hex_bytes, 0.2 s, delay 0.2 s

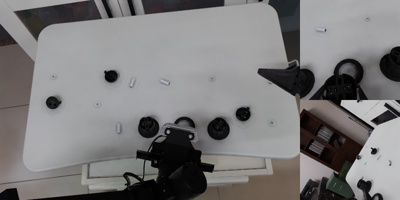R 152 670 350, -95 -4 32, 13 86 49, 49. L -37 784 250, 15 50 86, 97 9 -22, 36. Camera 849, -12 90 41, 99 13 0

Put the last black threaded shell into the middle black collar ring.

8008008008008008006F482680784F800800800FFF
